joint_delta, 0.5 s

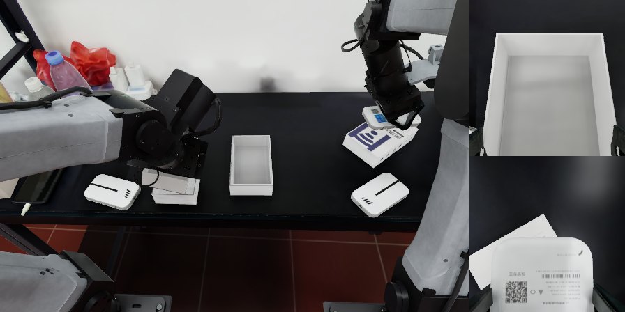R joints 0 115 91 -62 30 81, 391 -314 88, 5 -49 -87, -99 -13 1, 63. L joints -34 71 41 -35 -28 -20, 267 148 90, 57 19 -80, -4 -97 -25, 81. Camera -94 -8 519, 65 6 -76, 4 -100 -4

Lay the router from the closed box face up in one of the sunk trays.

R500500500500500500494 L484517479579484489490
